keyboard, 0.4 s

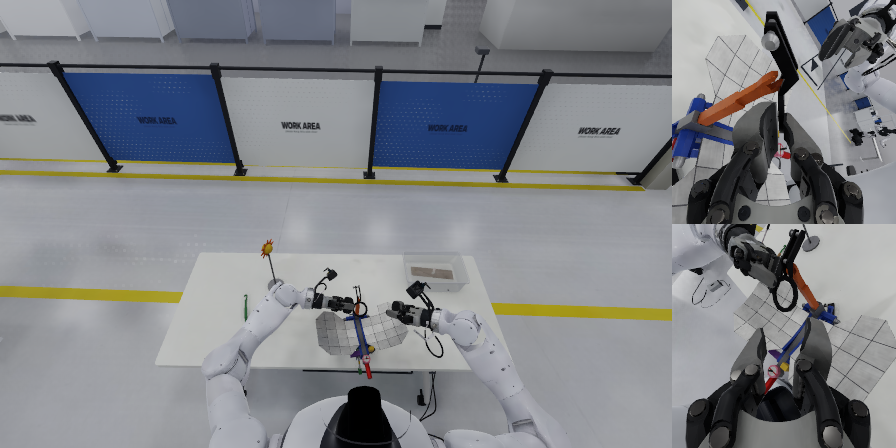R 195 974 543, -83 36 42, 55 46 69, 36. L 65 1027 588, 98 16 -8, 8 -81 -59, 5. Camera 1323, 0 71 70, 100 0 0

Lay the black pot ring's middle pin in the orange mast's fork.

L> f10 x5
